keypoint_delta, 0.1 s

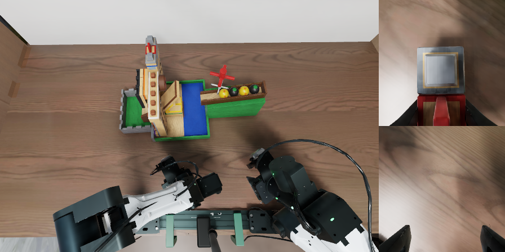R 196 661 83, -26 87 43, 84 -2 55, 57. L -66 771 89, -28 87 41, 83 0 55, 31. Camera 806, -2 94 34, 100 2 0

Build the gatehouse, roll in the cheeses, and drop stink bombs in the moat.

R500500500497500498504500502 L501491500489501494512501509
